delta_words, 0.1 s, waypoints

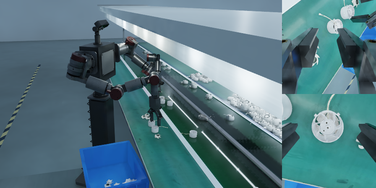R 102 810 1605, 5 100 -1, 53 -3 -84, 74. L 126 699 1844, -6 76 -65, -38 -62 -69, 25. Camera 871, 0 34 94, 100 0 0

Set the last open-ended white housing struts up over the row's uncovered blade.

R up 2 tipaway 0 open 3 L away 1 tipaway 0 open 1
